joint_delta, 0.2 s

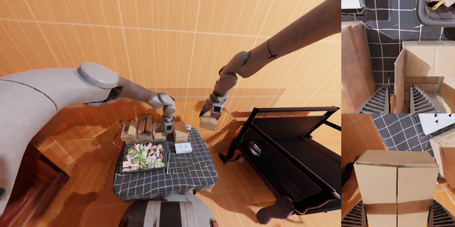R joints 94 -22 -165 -100 3 18 31, 610 -262 254, 40 -11 -91, 28 96 0, 106. L joints -49 11 128 -74 15 -9 -49, 658 37 83, 42 5 -91, -13 99 -1, 32. Base. Camera 40 22 649, 84 -2 -55, 0 -100 4

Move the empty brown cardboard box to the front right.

R500500500500500500500460 L514489504527507491509493 B500500500
